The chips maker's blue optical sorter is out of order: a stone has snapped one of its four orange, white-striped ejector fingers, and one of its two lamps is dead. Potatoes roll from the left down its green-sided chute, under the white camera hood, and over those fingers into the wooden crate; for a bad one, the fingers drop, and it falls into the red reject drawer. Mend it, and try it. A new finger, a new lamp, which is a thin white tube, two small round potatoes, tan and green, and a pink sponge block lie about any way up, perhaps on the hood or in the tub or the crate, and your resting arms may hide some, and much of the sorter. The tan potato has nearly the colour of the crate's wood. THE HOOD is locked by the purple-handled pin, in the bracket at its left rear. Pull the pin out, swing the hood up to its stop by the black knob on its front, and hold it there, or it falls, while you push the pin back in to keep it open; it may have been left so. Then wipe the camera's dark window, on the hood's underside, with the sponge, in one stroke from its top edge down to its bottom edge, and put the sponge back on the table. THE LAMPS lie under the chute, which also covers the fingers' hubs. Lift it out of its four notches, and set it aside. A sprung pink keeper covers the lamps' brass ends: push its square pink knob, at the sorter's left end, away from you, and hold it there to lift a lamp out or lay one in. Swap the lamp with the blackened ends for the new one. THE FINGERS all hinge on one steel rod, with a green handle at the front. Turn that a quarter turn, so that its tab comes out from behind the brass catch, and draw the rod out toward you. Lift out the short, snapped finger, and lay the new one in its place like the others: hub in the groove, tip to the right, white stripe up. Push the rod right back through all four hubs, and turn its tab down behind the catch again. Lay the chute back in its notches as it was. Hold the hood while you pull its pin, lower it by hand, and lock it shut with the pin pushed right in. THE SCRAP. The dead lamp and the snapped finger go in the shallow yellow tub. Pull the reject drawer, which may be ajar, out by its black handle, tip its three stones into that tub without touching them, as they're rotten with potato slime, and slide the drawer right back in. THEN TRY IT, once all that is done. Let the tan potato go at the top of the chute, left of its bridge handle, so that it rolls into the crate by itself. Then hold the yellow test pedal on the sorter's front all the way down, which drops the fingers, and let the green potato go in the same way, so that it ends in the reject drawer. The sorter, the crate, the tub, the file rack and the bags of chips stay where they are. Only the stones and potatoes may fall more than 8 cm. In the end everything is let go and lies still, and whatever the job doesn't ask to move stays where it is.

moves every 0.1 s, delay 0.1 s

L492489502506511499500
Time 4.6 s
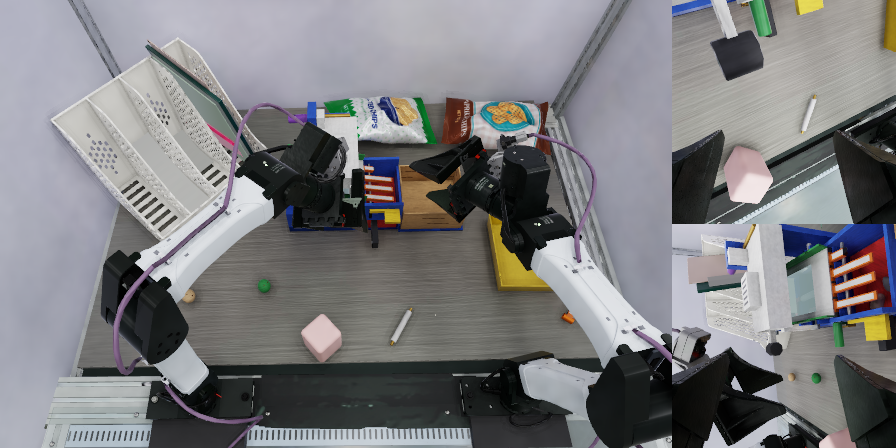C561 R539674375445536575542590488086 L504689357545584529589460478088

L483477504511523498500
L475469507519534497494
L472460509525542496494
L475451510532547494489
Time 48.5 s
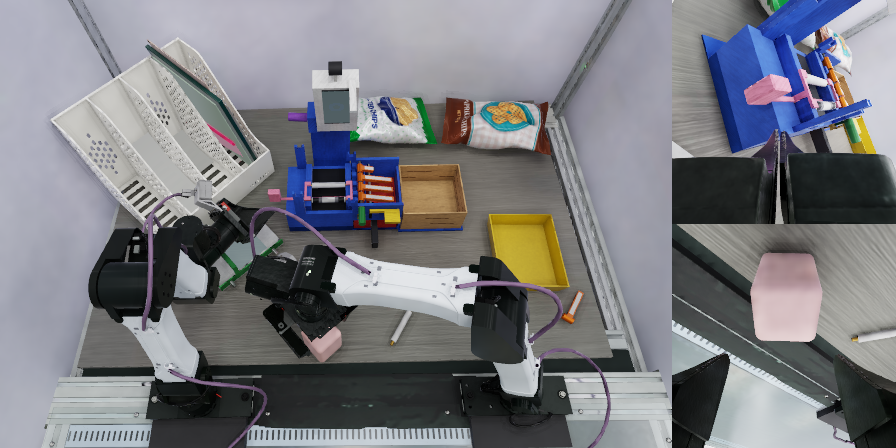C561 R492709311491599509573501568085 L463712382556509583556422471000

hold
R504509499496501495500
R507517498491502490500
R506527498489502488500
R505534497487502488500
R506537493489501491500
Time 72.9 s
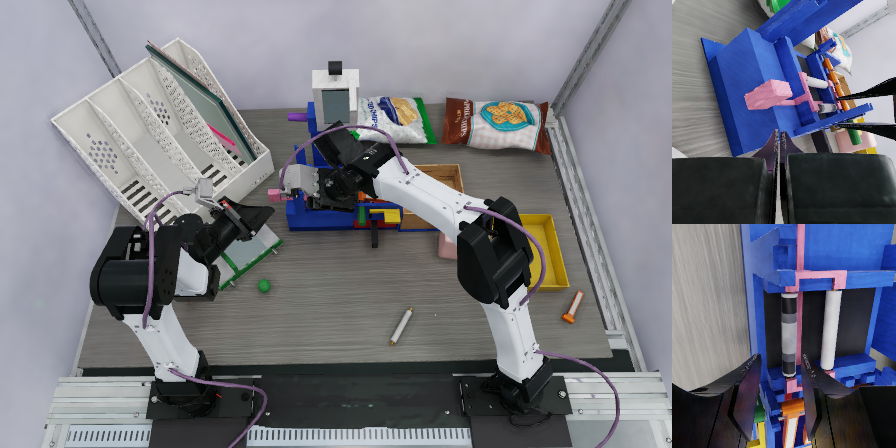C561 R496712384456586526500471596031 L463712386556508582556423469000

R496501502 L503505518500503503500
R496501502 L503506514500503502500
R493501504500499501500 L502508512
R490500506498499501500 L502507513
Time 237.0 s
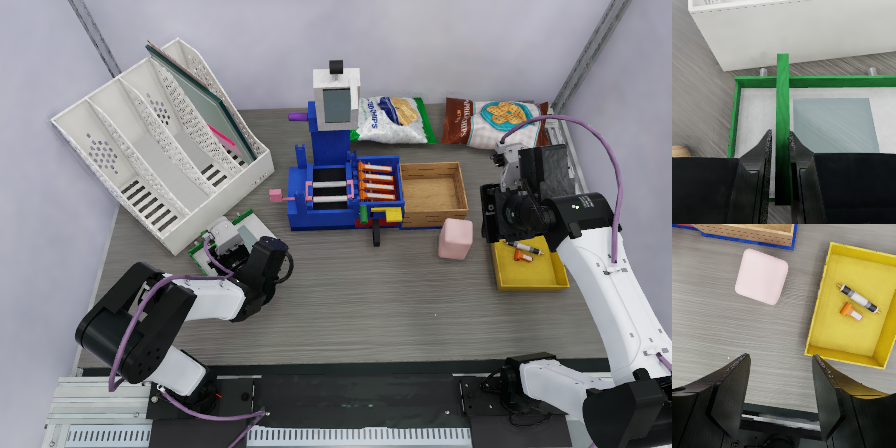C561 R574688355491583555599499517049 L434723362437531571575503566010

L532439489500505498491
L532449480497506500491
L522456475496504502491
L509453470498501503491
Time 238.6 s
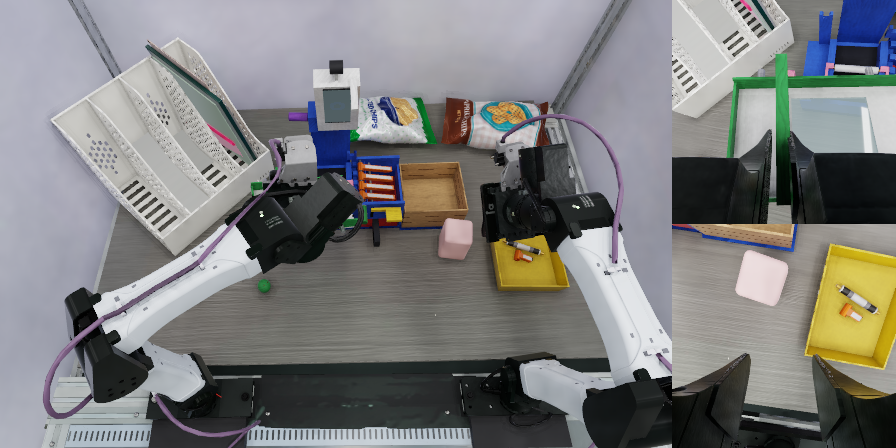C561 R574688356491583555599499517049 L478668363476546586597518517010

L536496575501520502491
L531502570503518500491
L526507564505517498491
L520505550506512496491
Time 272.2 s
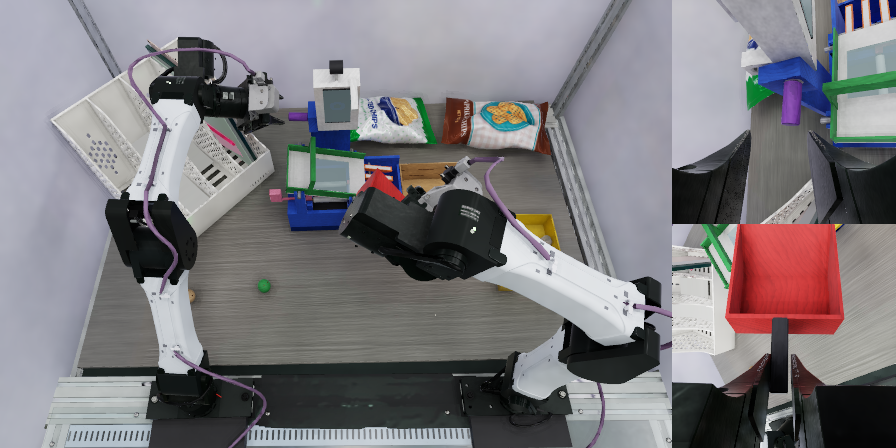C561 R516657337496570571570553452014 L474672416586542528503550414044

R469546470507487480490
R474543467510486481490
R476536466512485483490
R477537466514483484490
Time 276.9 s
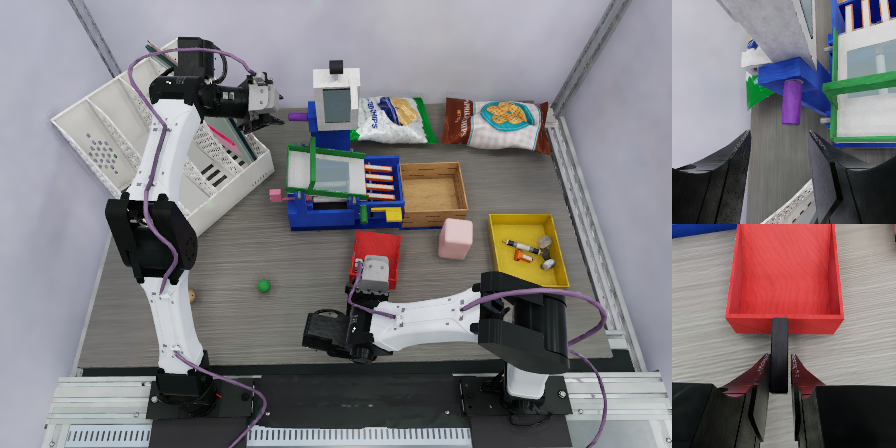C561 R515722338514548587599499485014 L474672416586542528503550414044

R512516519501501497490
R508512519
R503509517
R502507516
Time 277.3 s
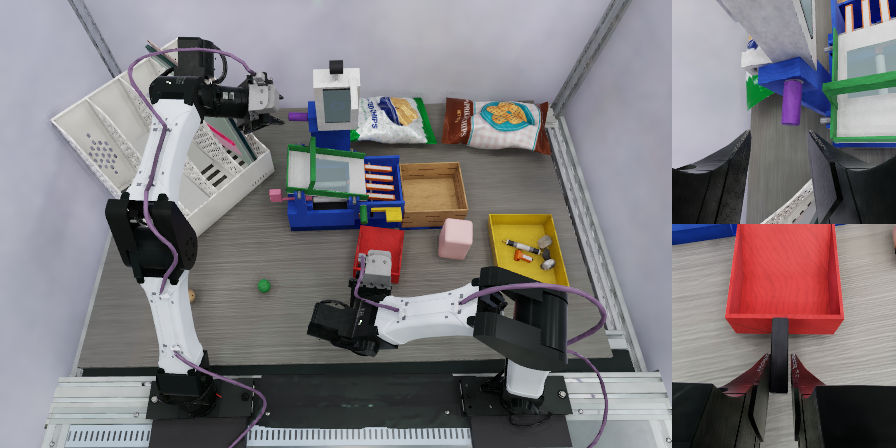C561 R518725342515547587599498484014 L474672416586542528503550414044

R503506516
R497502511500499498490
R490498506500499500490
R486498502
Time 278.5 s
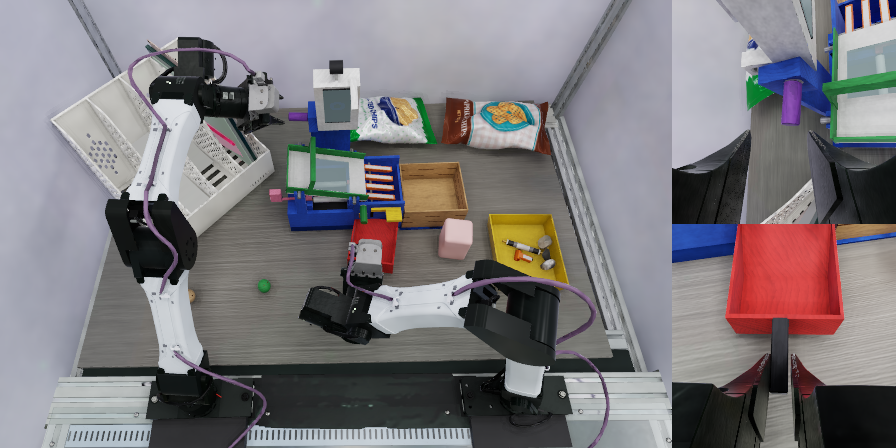C561 R515723347516546587599496484014 L474672416586542528503550414044

R499502512501499503490
R499502512501498503490
R502502512502497503490
R503501512502497503490
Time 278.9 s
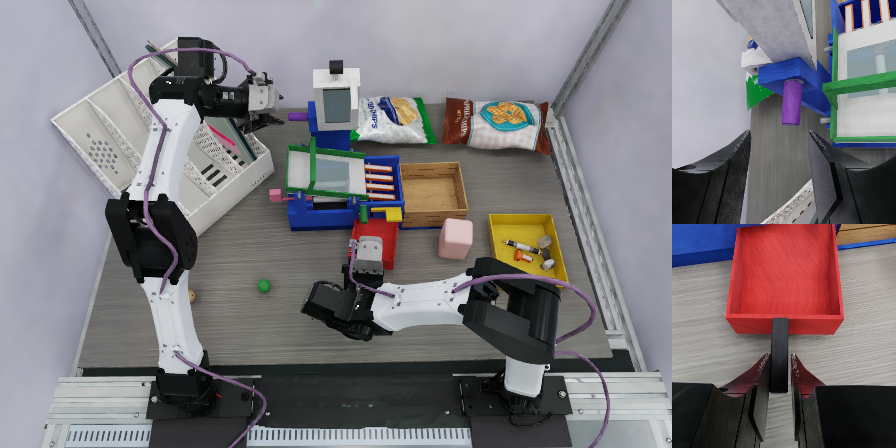C561 R515725350516545588599495485014 L474672416586542528503550414044

R502499510502497504490
R500497509501498503490
R499497506501498503490
R496500503500498503490
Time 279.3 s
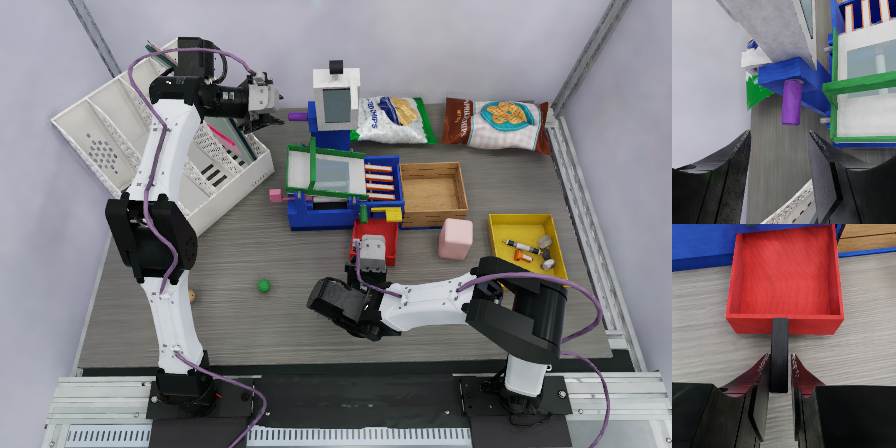C561 R516725352514544589599496487014 L474672416586542528503550414044

R494501501500499504490
R493502500499499504490
R493502500499499504490
R493501500499499504490
R493501500499499504490
R493501500499499504490
R493501500499499504490
R493501500499499504490
R493501500499499503490
R493501500499499503490
R493501500499499503490
R493501500499499503490
R493501500499499503490
R493501500499499503490
R493501500499499503490
R493501500500499503490
R494501500500499503490
R494501500500499503490
R494501500500499503490
R494501500500499503490
R494501500500499503490
R500501505501497504490
R506500510502494505490
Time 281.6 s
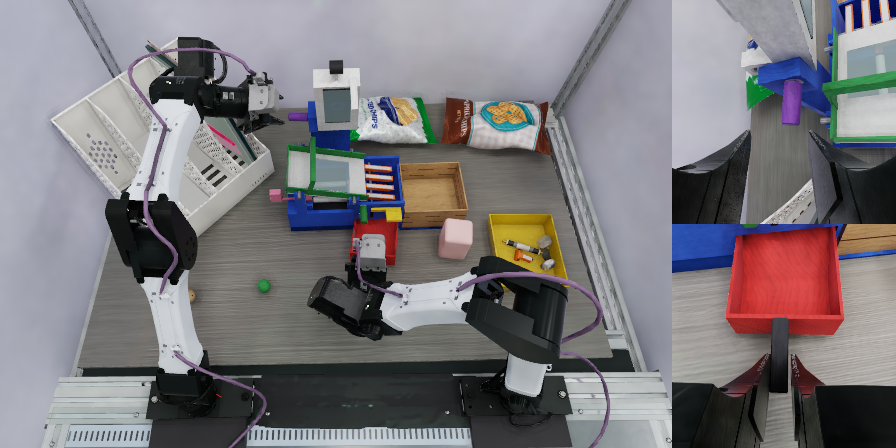C561 R516725352513544589599496487014 L474672416586542528503550414044

R510501513503491504490
R513496515505490503490
R515498518507490499490
R516503521507491498490
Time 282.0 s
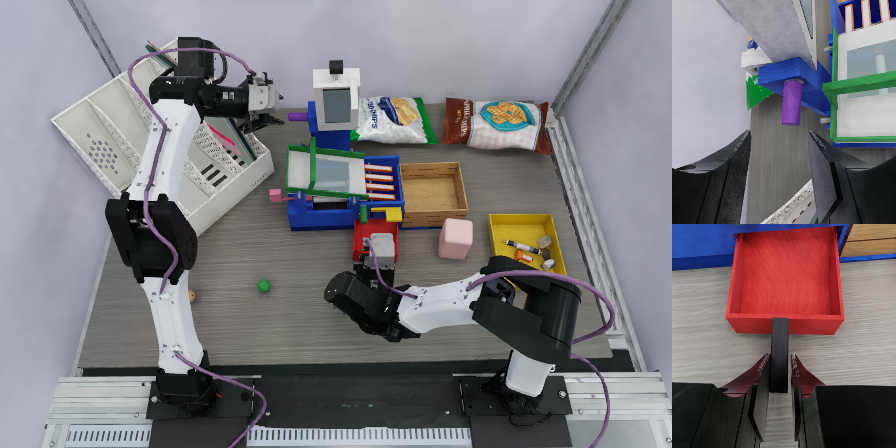C561 R519728354504543590600500495014 L474672416586542528503550414044

R515503526507492497490
R513502528507493498490
R505496535506495499490
R498492539505497500490
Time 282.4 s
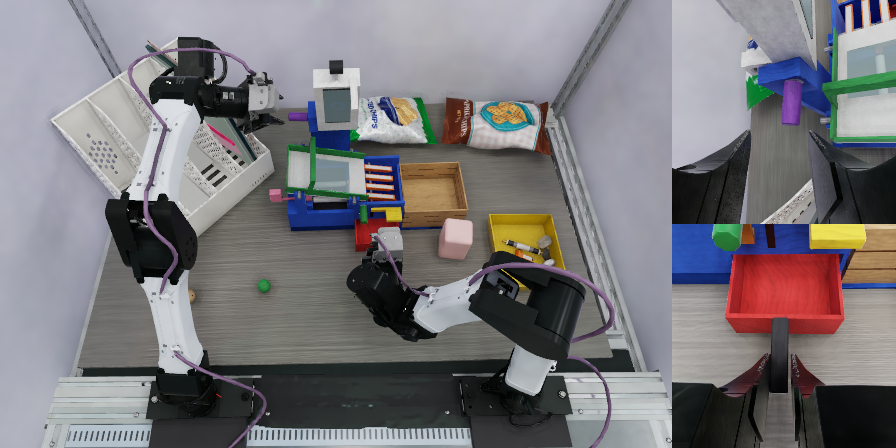C561 R521728361496538593600502503014 L474672416586542528503550414044

R496490533504498500490
R496491532504499499490
R498492530503500499490
R498492523
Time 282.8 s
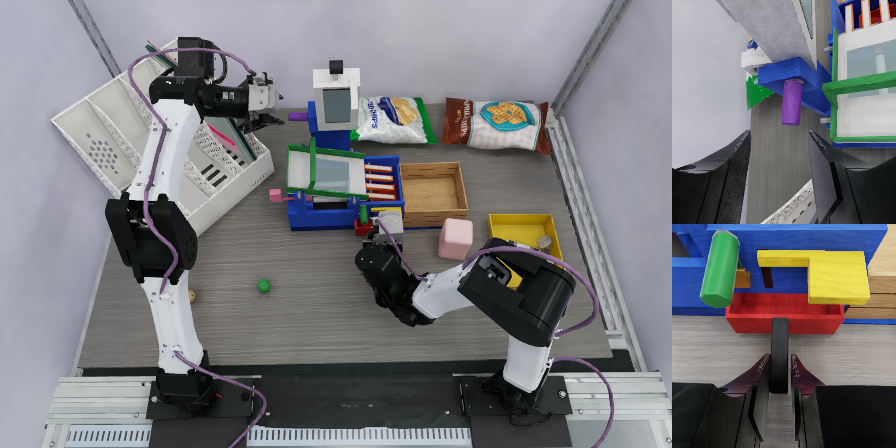C561 R521728372495535593600502505014 L474672416586542528503550414044

R498492520
R498493517
R498493520
R499493521
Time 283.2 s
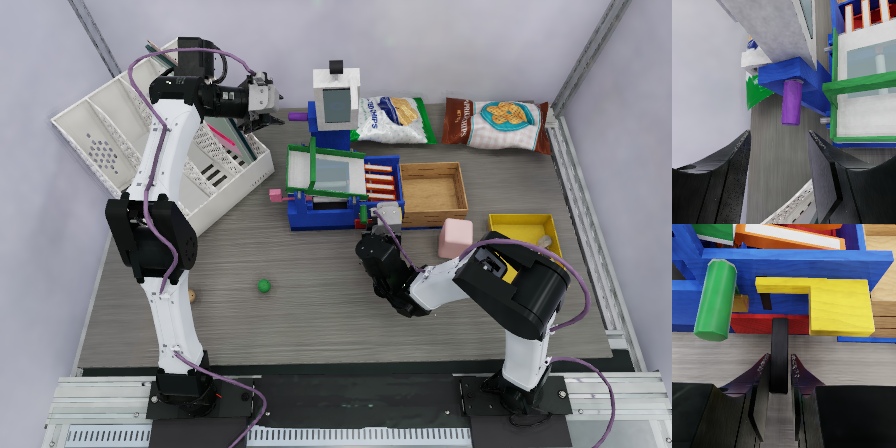C561 R521728375496535594600501505014 L474672416586542528503550414044

R499493517
R500493513
R498492511
R499494509
R501496507501500500490
R502498505
R503500503500501499490
R504502501
R504503501
R506502502
R506502502
R506502502
R506502502
R506503502
R506502502
R505502501
R504502501
R504503501499501499523 L506499502503499501500
R504503501499501499523 L511497503506499503500
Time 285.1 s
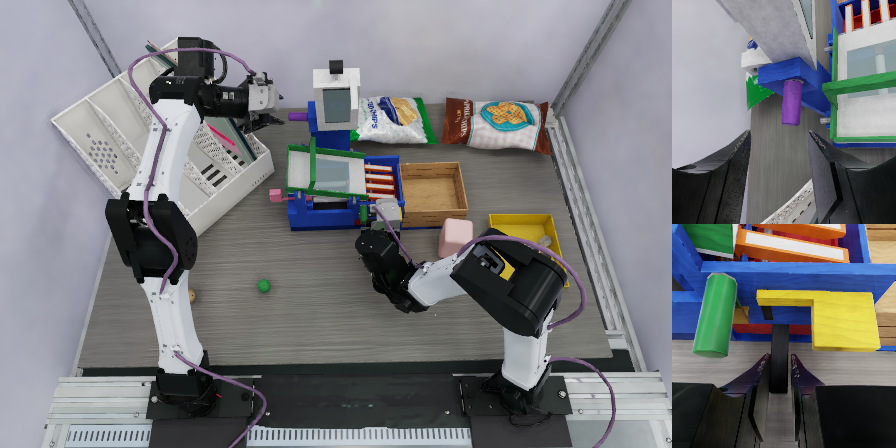C561 R521728377495535594600501505014 L474672416586542528503550414044

R504502501499501499521 L515502504506498503500
R507504500499502497500 L517501503506498503500
R508501486499502497500 L515501504505498503500
R509498472499502497500 L512500506505497502500
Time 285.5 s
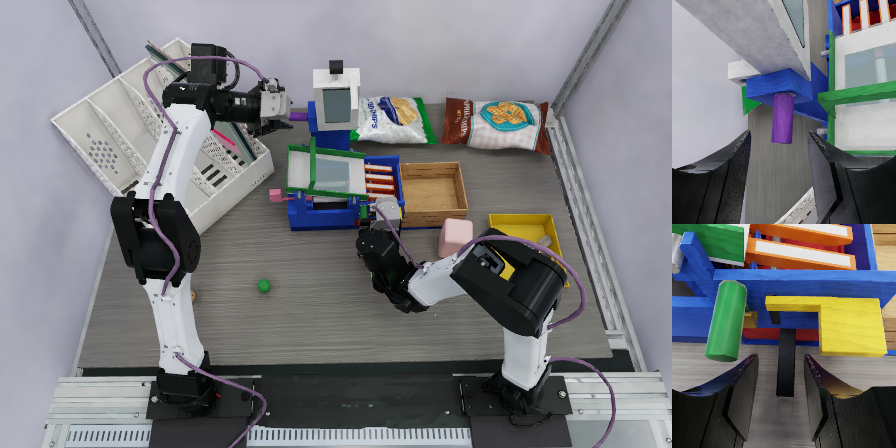C561 R519727377493534594600504506035 L479676416586543527501551414044

R510493462498503496500 L507498506505497502500
R510487456499504496500 L503498504503497501500
R498465465501506498500 L498500502500498501500
R486449471502506499500 L496504500498499500500
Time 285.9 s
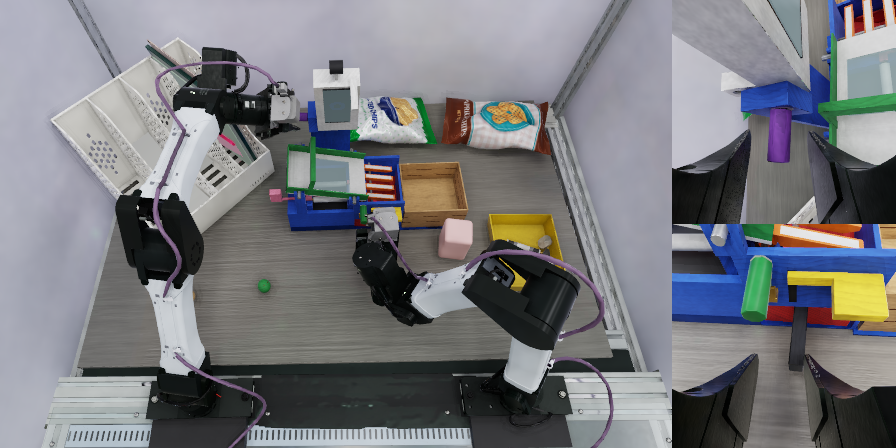C561 R516722369489532594599506510036 L482678416585544528501553415044

R487441472502507497506 L496504500
R491435473502508496506 L497504499
R506440468501508492507 L498503499
R516445465501508489500 L498503499
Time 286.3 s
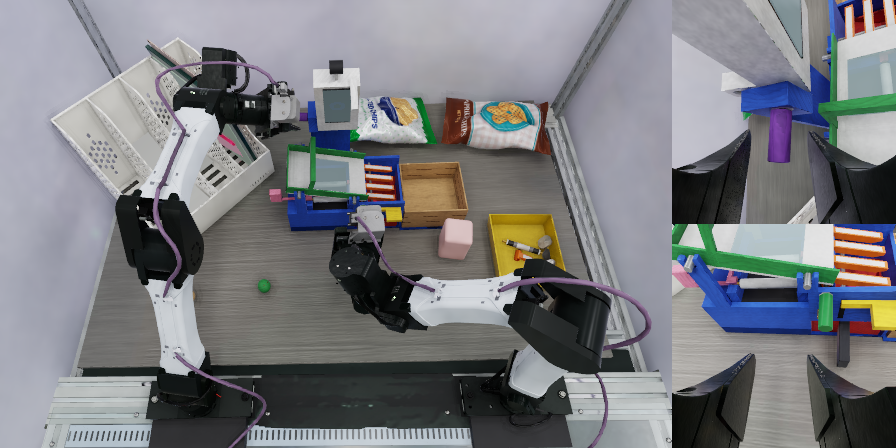C561 R503701360485526595598515512041 L482678416585544528501552415044

R518446475502507486505 L498503499
R516443487504507485500 L498503500
R512445506505508484500 L498503500
R508450519505508483500 L498503500
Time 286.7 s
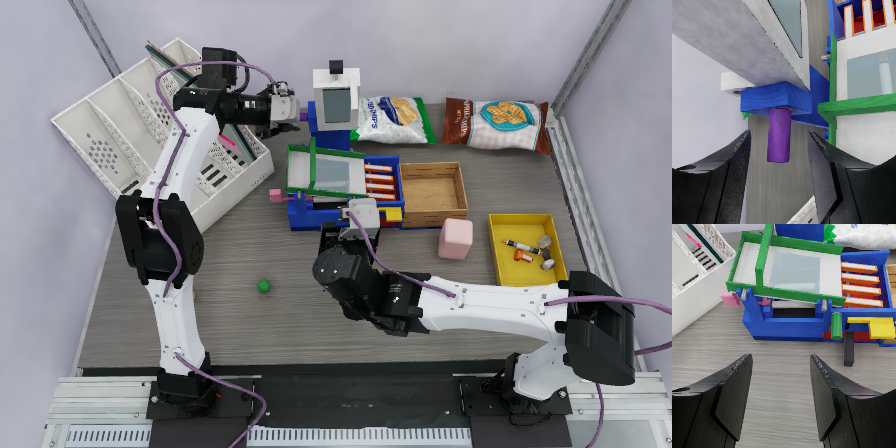C561 R500680354485523596598516512046 L482678416585544528501552415044

R504450522505506483505 L498503500
R499454524504504483505 L498503500
R503452524504504483505 L498503500
R506447522505504484500 L498502500
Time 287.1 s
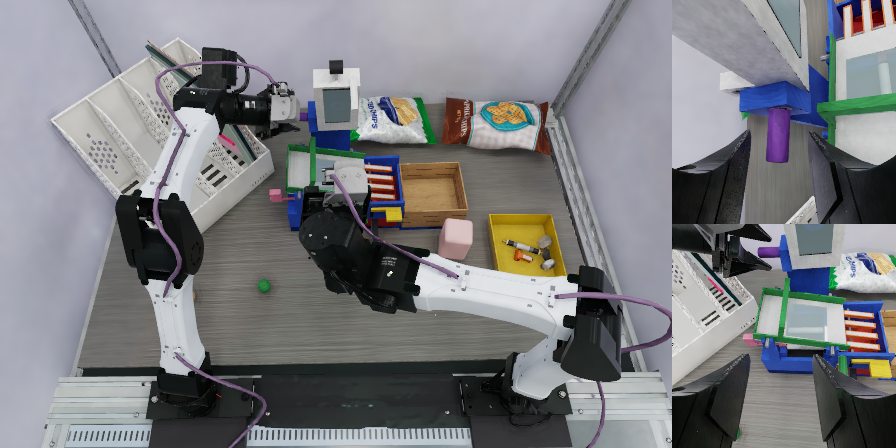C561 R494658360487515598598515511050 L482678416585544528501552415044

R507448531505504487500 L498502501
R507452541506505489500 L499502501
R508470557505504488500 L499502501
R507486566504503487500
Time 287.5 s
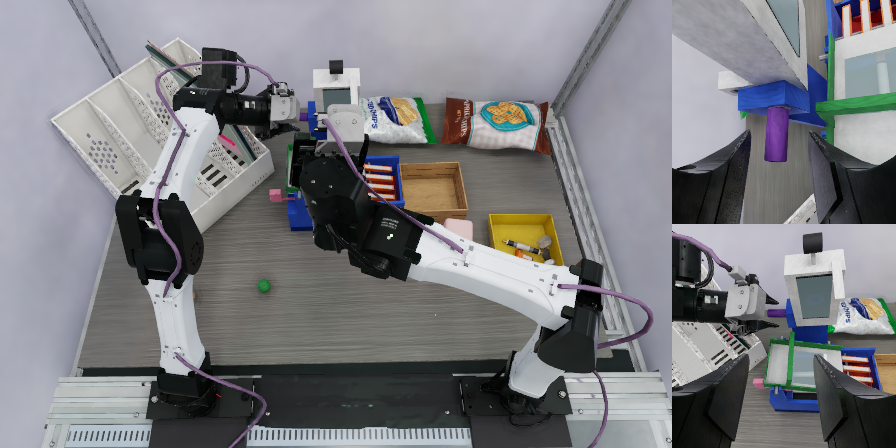C561 R494636370491506599598515508051 L481679416585544528501551414044

R508496571504502487500
R508496572504501489500 L499501501
R505502565501499489500
R503508559499498488500
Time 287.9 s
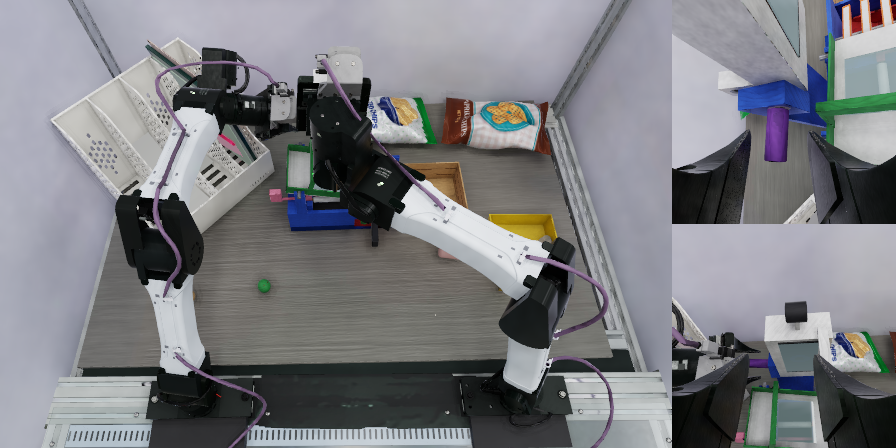C561 R497632393497500600599510503051 L481679416585544528501551414044

R500512546497497489500
R499518536495497489500
R497519519494497490500
R499518508494498491500
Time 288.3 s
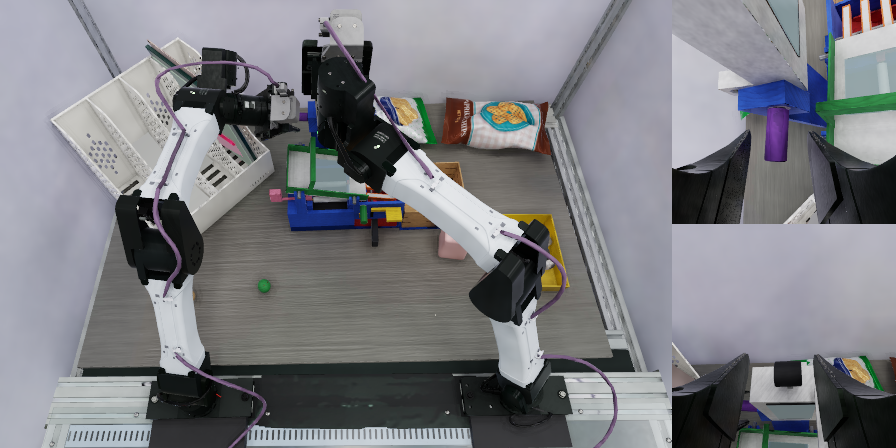C561 R498630409497496600600508504051 L481679416585544528501551414044

R503521502493500492500
R506523501492502493500
R506523501492503493500
R506522501493503494500
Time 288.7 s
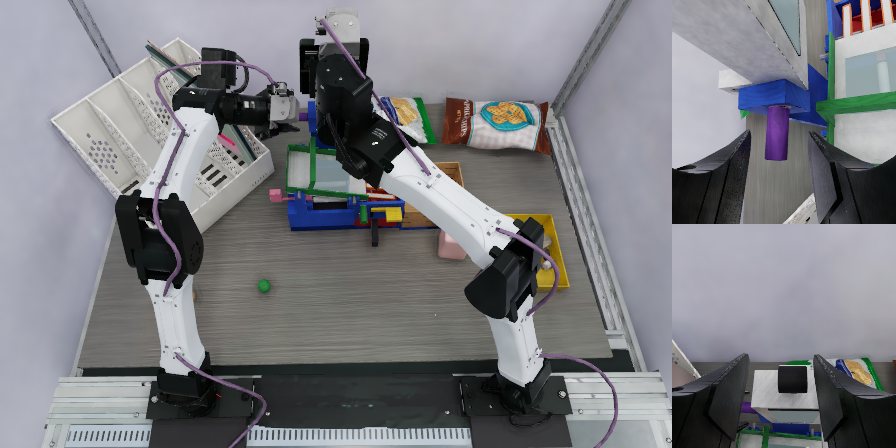C561 R497631410495497600600506505051 L481679416585544528501551414044

R506521501493503494500
R506520501494503494500
R506520501494502494500
R506520501494502494500
R505520501494502494500
R506520501494503494500
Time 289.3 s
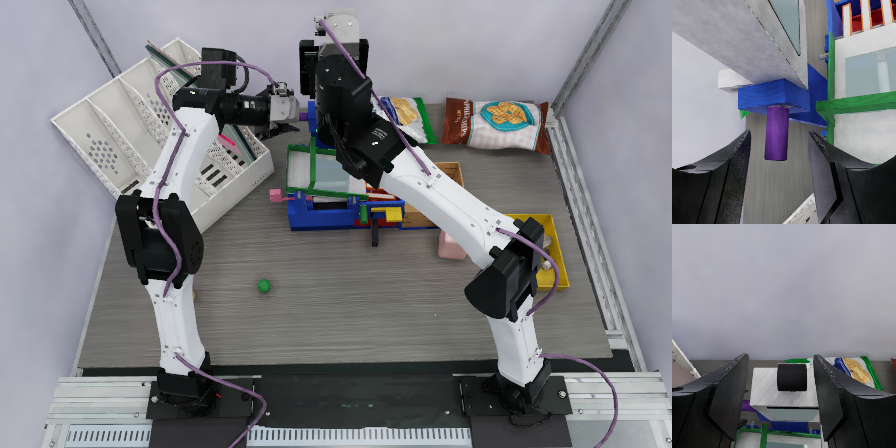C561 R497632410495498600600505505051 L481679416585544528501551414044

R506520501493503494500
R506520501494503494500
R506520501494503495500
R506519501494503495500
R506519501494502495500
R505519501494502495500
R505519501494502495500
R506519501494503495500
R506519501494503495500
R506519501494503495500
R506519501494503495500
R506519501494503495500
R505518501494502495500
R505516501495502495500
R503513501496502496500
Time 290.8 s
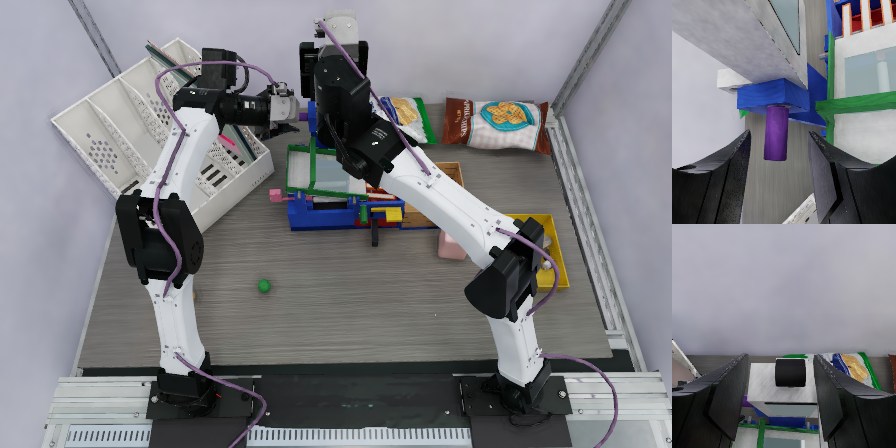C561 R497634410495501600600504505051 L481679416585544528501551414044

R502510501497501497500
R502509501498501498500
R503508501498501498500
R502507501
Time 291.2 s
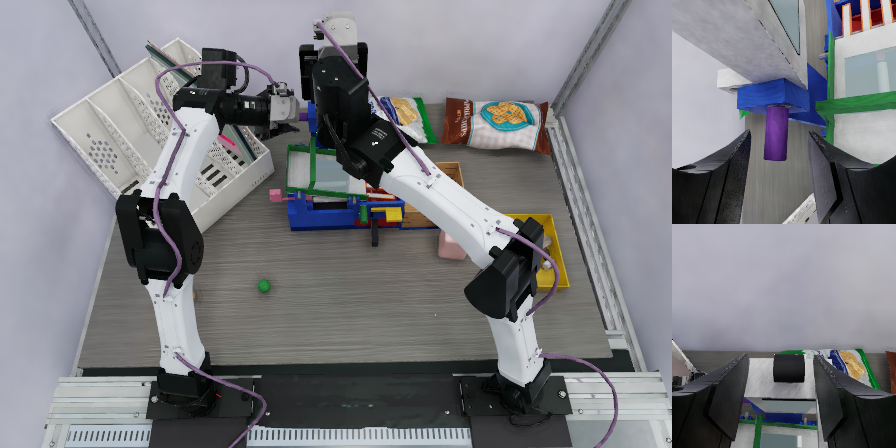C561 R498635409495502600600502504051 L481679416585544528501551414044

R502507501
R506508499497500497500 L500500500500500500460
R510510497496500496500 L500500500500500500460
R510510497496500496500 L500500500500500500467
R509504496497500497500 L501501499499500500484
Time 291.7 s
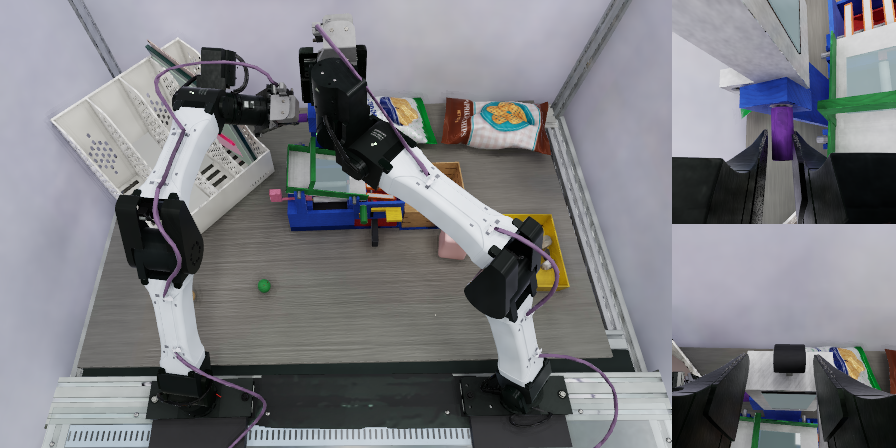C561 R498638410496504600600500504051 L481679416585544528502552414017

R509492495 L501501499499500500484
R509489495 L501501499499500500484
R509489495500500501460
R509489495500500501460
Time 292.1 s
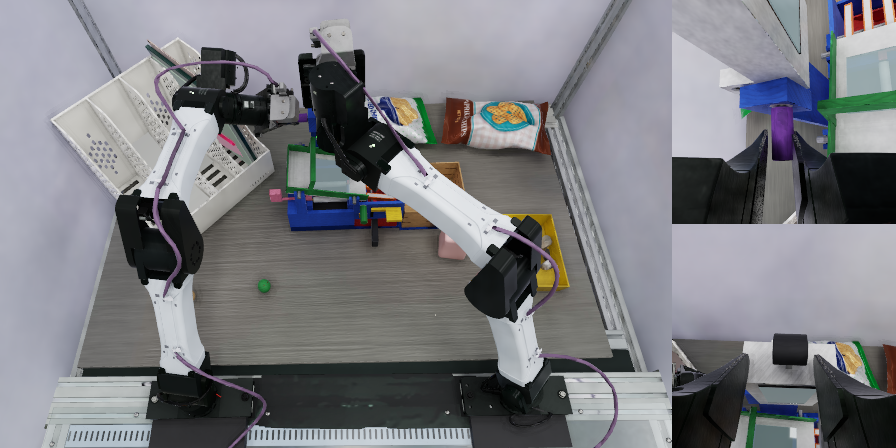C561 R498640410495506600600498505046 L481679416585544528502552414017

R509489495501500501460
R504489494501498501477
R504489494501499501477
R505489494501499501477
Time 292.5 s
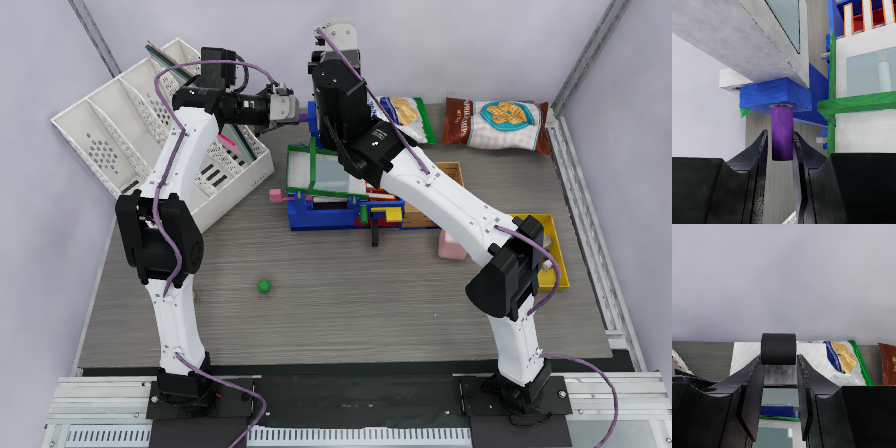C561 R500640411498507600600498503024 L481679416585544528502551414017

R503485497503499501490
R502482500504499502490
R501479502505499503490
R500476504506499503490
R499476504506499503490
R499479504505498502490
R501482504504499501490
R500484505504498500490
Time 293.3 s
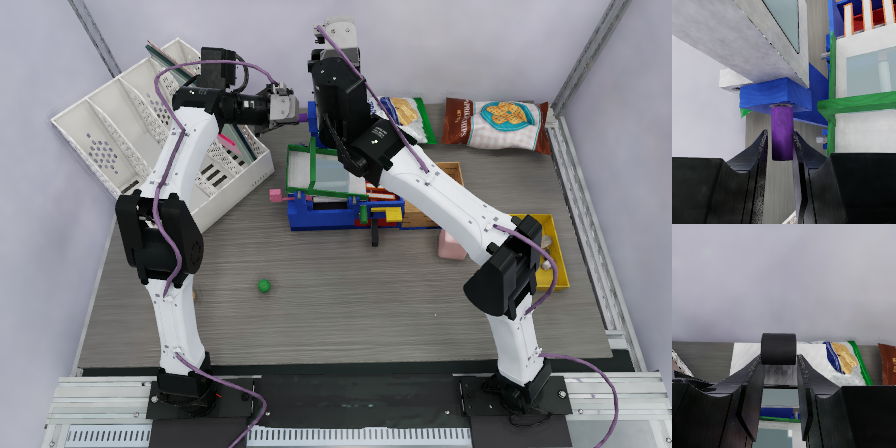C561 R500640411498507600600498502024 L481679416585544528502551414017

R499483504504498500490
R498483504504498500490
R498484503505499502490
R497484502506499504490
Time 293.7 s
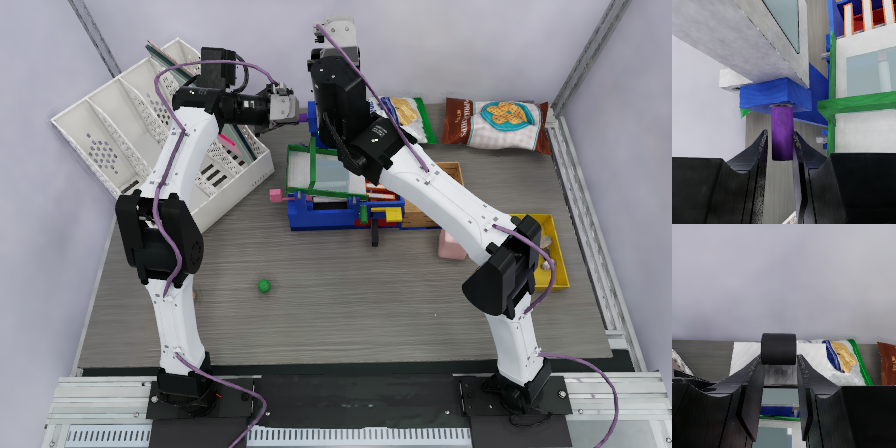C561 R500640411498508600600498502024 L481679416585544528502551414017

R497484502506499504490
R497484502506499504490
R498484503506499504490
R498484503506499504490
R499484503506499504490
R498484503506499504490
R498484503506499504490
R498484502506499504490
R498484503506499504490 L495494500503500497490
R498484503506499504490 L491488501505500495490
R498484503506499504490 L488489500505500493490
R498484502506499504490 L485489500505500492490
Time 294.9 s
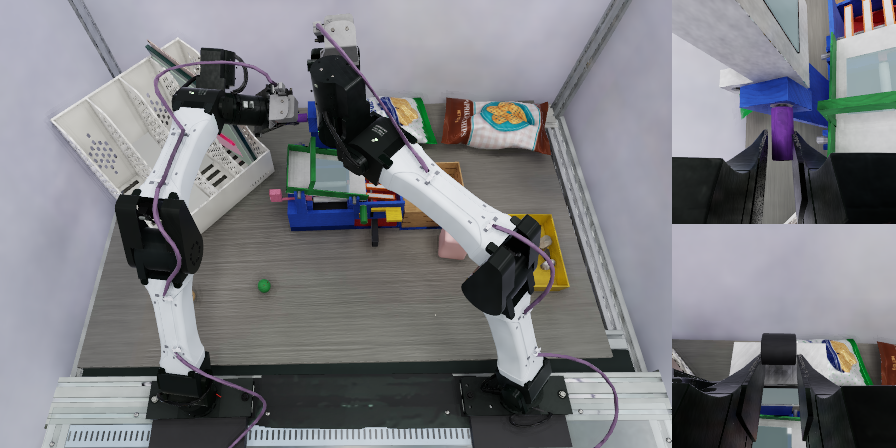C561 R500640411498508600600498502024 L481679416587542527502551414017

R498484502506499504490 L486489500505499494490
R498484503506499504490 L489488500504499496490
R498484503506499504490 L492487500505498498490
R498484503506499504490 L492490500504498499490
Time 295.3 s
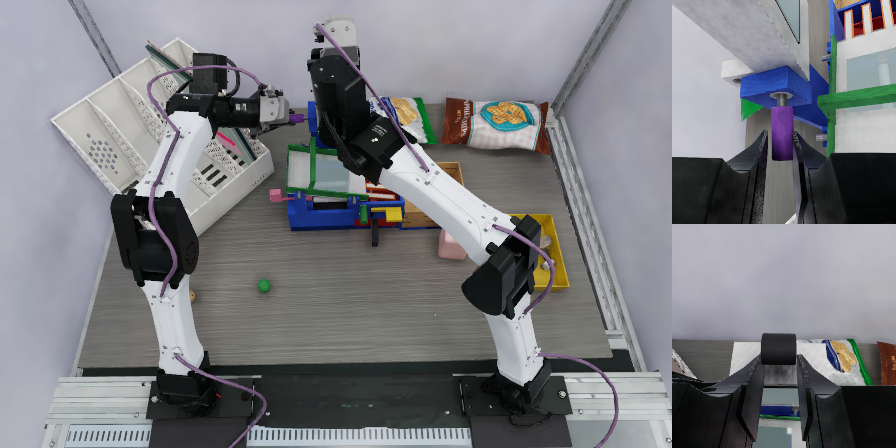C561 R500640411498508600600498502024 L479679416588538527504551414017

R498484503506499504490 L493494500502498499490
R498484503506499504490 L493497499501499500490
R498484502506499504490 L493499499
R498484502506499504490 L493501499500499500490
R498484503506499504490 L493501499
R498484503506499504490 L493501499
R498484503506499504490 L493501499
R498484503506499504490 L493501499
R498484503506499504490 L493500499
R498484502506499504490 L493501499
R498484502506499504490 L493501499
R498484503506499504490 L493501499
R498484503506499504490 L494501499
R498484503506499504490 L493501499
R498484502506499504490 L493501499
R498484503506499504490 L493501499
R498484503506499504490 L493501499
R498484503506499504490 L493501499
R498484503506499504490 L494501499
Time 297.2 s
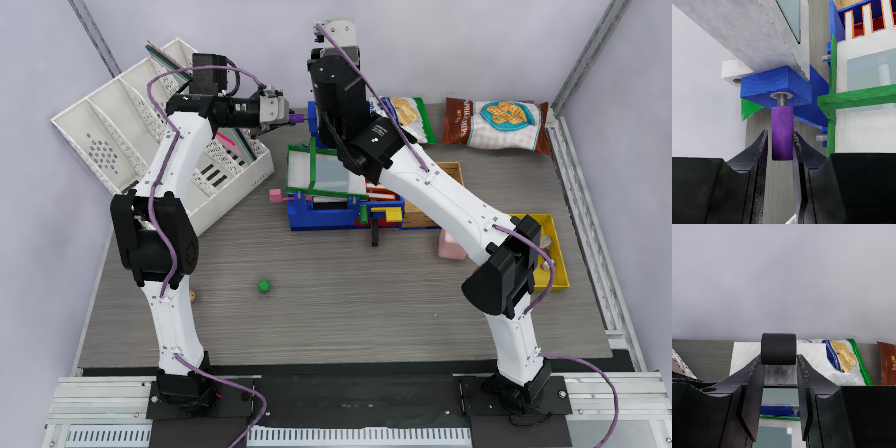C561 R500640411498508600600498502024 L479679416589538527505551414017

R498484503506499504490 L494501499
R498484502506499504490 L494501499
R498484502506499504490 L494501499
R498484503506499504490 L494501499
